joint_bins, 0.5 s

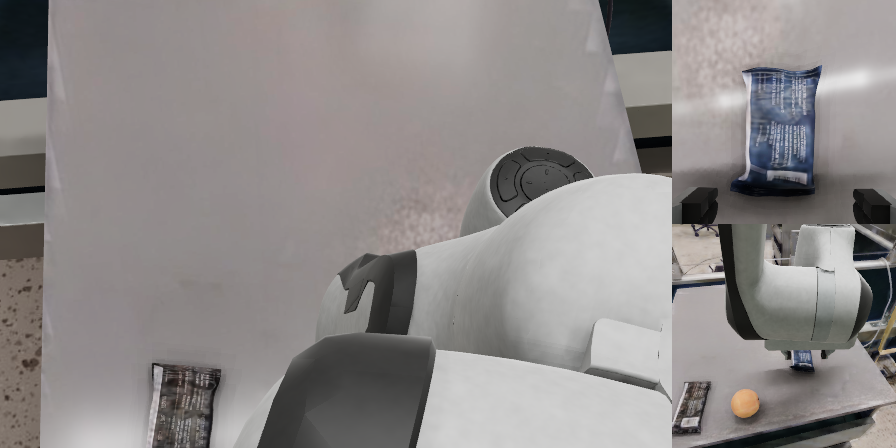R joints -15 21 5 -145 -5 165 39, 446 -75 56, 0 0 -100, 1 -100 0, 77. Camera 156 31 908, 41 4 -91, 9 -100 0

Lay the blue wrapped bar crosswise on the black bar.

134 151 124 143 127 137 136 255
